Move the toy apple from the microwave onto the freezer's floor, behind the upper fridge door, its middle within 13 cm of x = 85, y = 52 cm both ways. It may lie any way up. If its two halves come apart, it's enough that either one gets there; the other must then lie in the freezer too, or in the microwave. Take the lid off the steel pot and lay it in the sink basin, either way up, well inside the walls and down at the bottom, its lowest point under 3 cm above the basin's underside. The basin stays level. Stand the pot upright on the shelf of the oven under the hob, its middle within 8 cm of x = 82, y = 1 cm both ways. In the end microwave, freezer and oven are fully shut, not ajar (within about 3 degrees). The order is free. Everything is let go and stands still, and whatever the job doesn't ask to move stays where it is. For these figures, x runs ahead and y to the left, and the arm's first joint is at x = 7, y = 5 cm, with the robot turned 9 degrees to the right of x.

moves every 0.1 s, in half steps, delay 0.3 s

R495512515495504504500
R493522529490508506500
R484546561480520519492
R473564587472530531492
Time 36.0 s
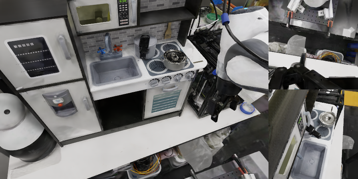C550 R575630325514596476413501451088e624557239

R469576608466540549486
R466580622464546560493
R466574622469552567489
R469566619475556571495
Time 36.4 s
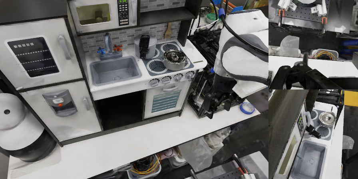C550 R573636331502595468409489460080e622555247

R470558610483558570491
R473552602490560569495
R474550593494564565492
R477552585498566564495
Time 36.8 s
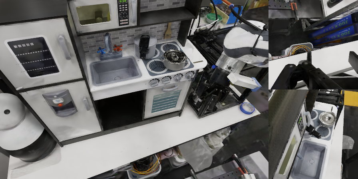C550 R568649348460582459413452490069e618552265

R479552580504568557492
R484550576506568552495
R487550573509568542493
R489546572510568535500
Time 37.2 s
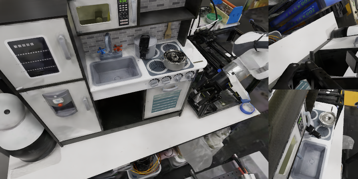C550 R563657362423559476436425519061e616553278

R490546569513566525494
R491544567514564518500
R488544559515560509493
R484542556514556503500
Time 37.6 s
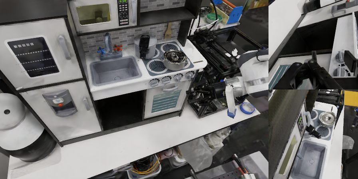C550 R561665375409539510466413535053e614554284

R483542553512552497493
R485540552510550494500
R487540551509548490495
R488540550507546486500
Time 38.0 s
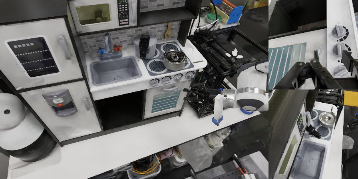C550 R560672385415532542484408537047e612555288

R490532539505538487500
R490524534502528490500
R494512526501516493500
R498504520502508495500
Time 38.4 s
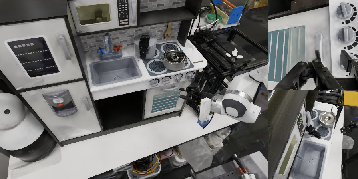C550 R558678392428532562490407536042e608556291

R501500517503506497500
R499498513
R498498510
R498498510
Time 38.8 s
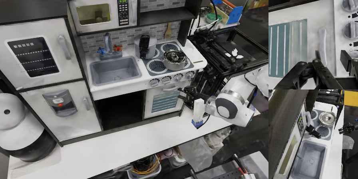C550 R557681395437534569491408537042e605557292

R496498506
R495500504
R497500503
hold
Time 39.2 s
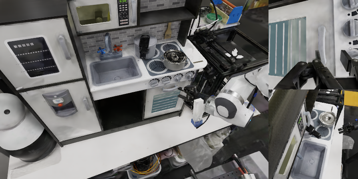C550 R558681396438534571491407536042e605557293

hold
hold
hold
hold
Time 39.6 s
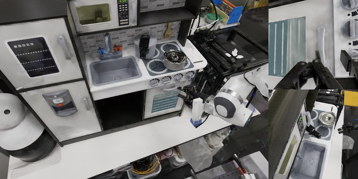C550 R557681396438534571490407536041e604557293

R490508508
R482518518
R470532532
R459546543
R456546546500498500495
R456542546
R464532543501498502493
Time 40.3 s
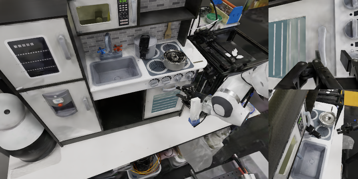C550 R556682398439534571490407536041e603558295

R470520538
R483508527
R491500515
R497496508
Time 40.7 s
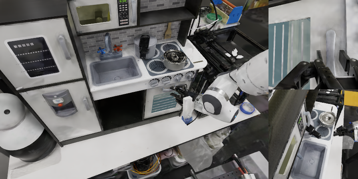C550 R549689405439535571489408537036e598563303

R499494503
R500492500
R500494500
R500494500501500502466
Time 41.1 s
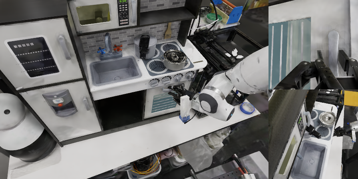C550 R547690407439535571489408537034e596564306

R500494500501500502466
R500494500501500502466
R503500497500498500481
R503500497500498500482
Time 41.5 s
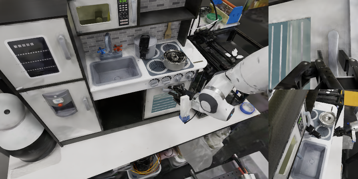C550 R547690407439535571489407536026e596564306

R502500495500498500482
R502500495
R503500497
R502500495
R502500495
R506500484497490499490
R513498473495484498490
R523500460485474491490
R529500449476468484490
R534502447469468476490
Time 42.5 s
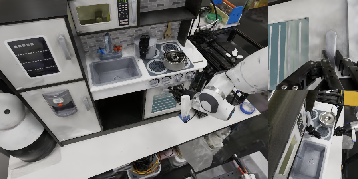C550 R547689407437534570489407536018e596564306

R539502447464470471490
R539502453467472466490
R538502461468474465490
R534502467473474466490
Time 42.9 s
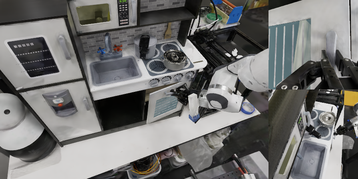C550 R550690401428545553477413543018e600562303

R533502471474476468490
R531502476479476470490
R528504480481478471490
R522502486488484477490
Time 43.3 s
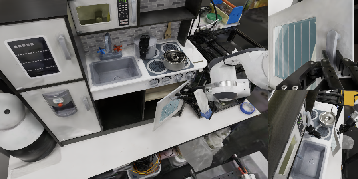C550 R557690394430564532456426551018e603559299

R516502491492488482490
R511502495495492487514
R509502496497494488505
R513504495496490486510
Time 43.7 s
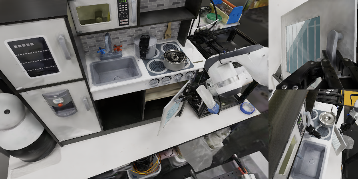C550 R561691390436575517441437551017e604558297

R517502495496488484500
R524500496497484482500
R526496500499484481500
R539490499503476481500
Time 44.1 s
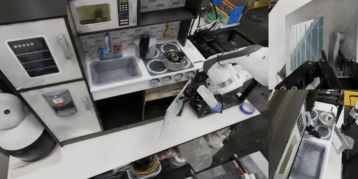C550 R563692388440579512434442548025e604558297

R549490497506468482500
R560490499510462483500
R565488501513458484500
R568488508516454487500
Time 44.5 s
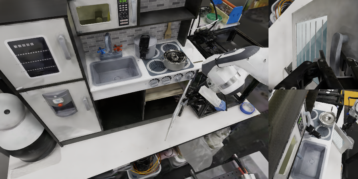C550 R567693386446584505425449542027e605558296

R570486512518454491500
R568484517518454492500
R566484523519456494500
R554482525517462495500
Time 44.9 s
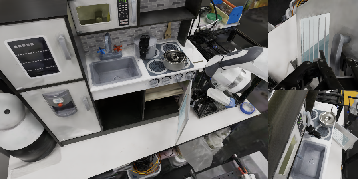C550 R578693383455589497412456520027e607558296

R542482528514468496500
R524482527510478498500
R511484528506486500500
R504484526506492500500
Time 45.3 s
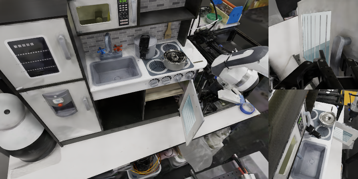C550 R588694383459591495409459498027e608558296

R502486525504496500500
R502488525
R502488525
R503488523
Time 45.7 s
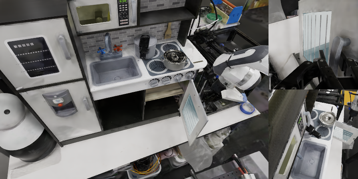C550 R590693383460591494409459491027e609558296

R504494516
R504500509
R502504504
R500506500
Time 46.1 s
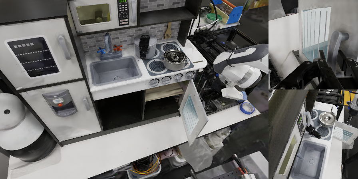C550 R590691386460591495409459490027e609558296

R497504499
hold
hold
hold
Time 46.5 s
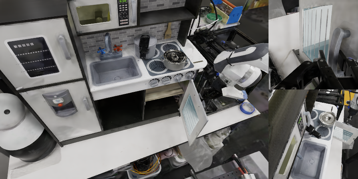C550 R590691387460591495409459490027e609558297

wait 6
R504484500
R509470501
R513452499503500501500
R514436498
R513402495509506507500
R510374494515506509500
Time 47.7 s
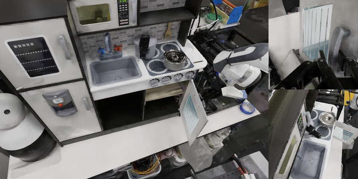C550 R590691387460592495409460489027e609558297

R503342492522504511500
R497322488528502510500
R472318494531496507500
R451322501533490501500
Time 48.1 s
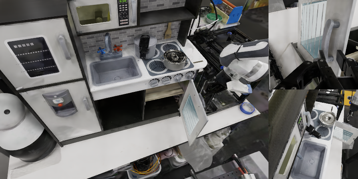C550 R592678390458591500410459485027e612555289

R415344520529484492500
R390366537528478484500
R371382560526478479500
R365394576526478474500
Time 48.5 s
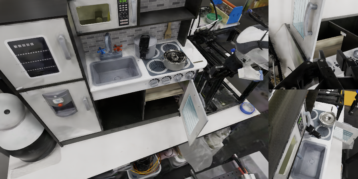C550 R589651393456589513412460474027e618552273

R370404584526482474500
R378414592526486474500
R398454603522492474510
R414488611517496473510
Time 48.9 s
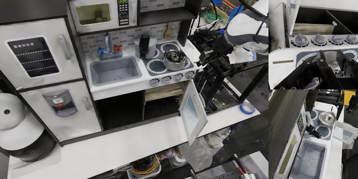C550 R571631398464591522413476457027e616552269

R435518605511500478517
R451532596508502484508
R466526570504504490507
R478514546505504496500
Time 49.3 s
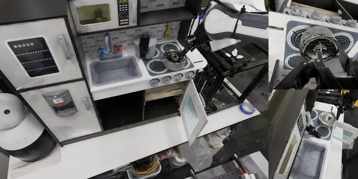C550 R557622409476592530414494449037e611553276

R484502524
R486494512
R488494507
R488496507
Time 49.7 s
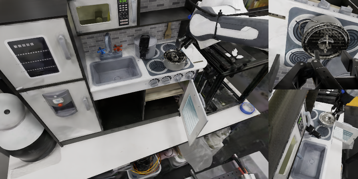C550 R553626418482593531414500449044e606555286

R489498505
R493500503
R497502503
R502504504
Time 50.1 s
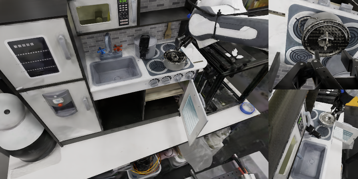C550 R552625419481593532413500450044e606555286

R503504503
R503504503
R501504502
hold
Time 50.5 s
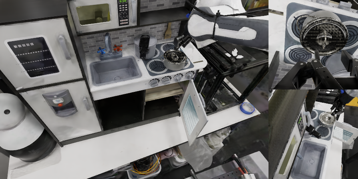C550 R551625419481593533413500450044e605555286

hold
hold
hold
hold
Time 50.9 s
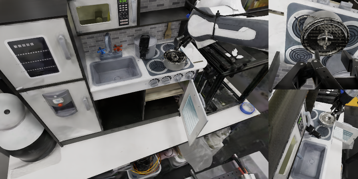C550 R551625420481593533413500451044e605555287

hold
R500514504500502500500
R498528510
R495548515500506500500
R492562518498508501500
R492564516498506501500
R493558514
R496544510
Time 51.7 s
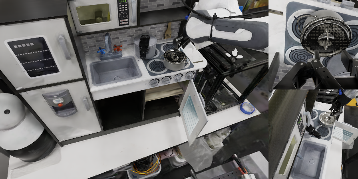C550 R551629421482593533412500452044e604555288

R496534506
R498520501
R498510496
R500504494
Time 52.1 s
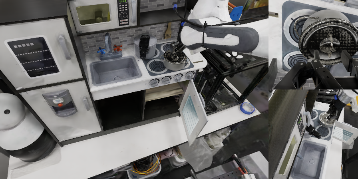C550 R550637425483593533412500453044e602557293

R501500493
R501500493
R501500493
R501500493500500500460
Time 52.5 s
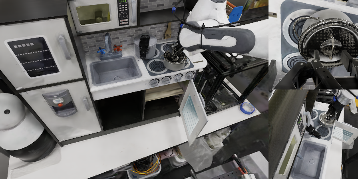C550 R549639425483593533412500453044e602558294

R501500493500500500460
R501498493500500500460
R500496494500500500472
R500496494500500500488
R500496496500500500495
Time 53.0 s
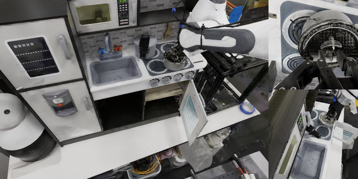C550 R549640425483593533411500454020e602558294

R498496496500500500495
R499498498500500500495
hold
hold
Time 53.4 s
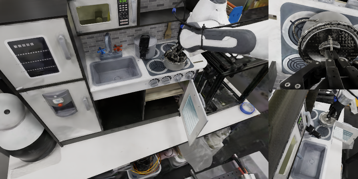C550 R550639424483593533411500454005e602557293

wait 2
R501478502
R501456502
R501440502
R501430502
R501448502
R502468504
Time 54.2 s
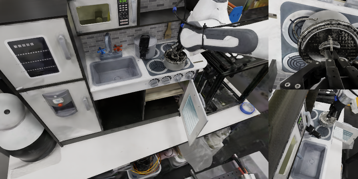C550 R549637424482592534411500454005e602557292

R502488506
R502500506
R502500506
R500500506
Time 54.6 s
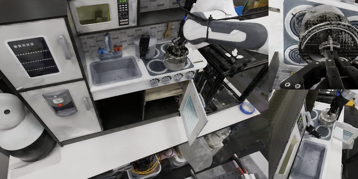C550 R549629423481592534411500454005e603556290

R501500508
R500498511
R498502512
R500504511
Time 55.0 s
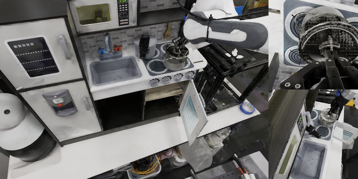C550 R549629423482592534411500454005e603556290

R501504508
R502504504
hold
hold
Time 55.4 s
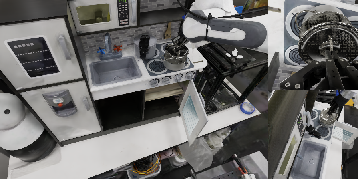C550 R549629424483593533411500454005e603556291

R501496497
R501496497
R501498497
R500498496
R500498496
R500498496
R500498496
R487494479
R474490463
R445480425
R423472393
R396470370
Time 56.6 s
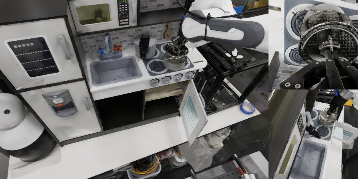C550 R549629424483593533411500454005e603557291

R381472359
R363484377
R351498402500496500495
R340514438
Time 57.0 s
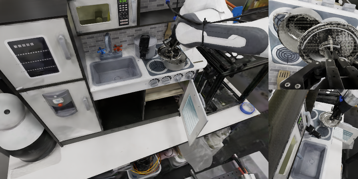C550 R536624412483593533411500454005e603555286

R332524466498494501495
R323534495498494501495
R315542514498494501495
R332562539
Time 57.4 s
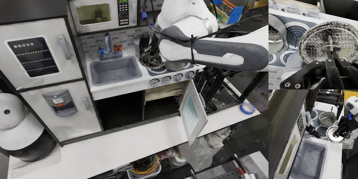C550 R513622396482592534412501452005e600555282

R350578556
R382596575
R406604587
R423610592
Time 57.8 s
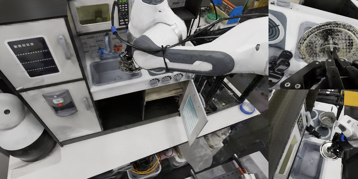C550 R489627395481592533413500450005e590560292

R431610594
R441608576
R449610560
R460600538503496503495
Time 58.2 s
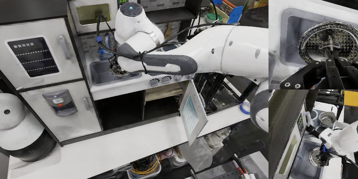C550 R478642405482593531413500450005e578571305

R470588521505496502495
R477568512504496500495
R481552506
R484532502
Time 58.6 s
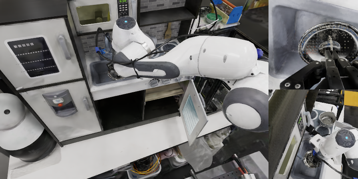C550 R474657413482594531413500451005e572580312

R484518502
R485512500
R485510500
R485510500
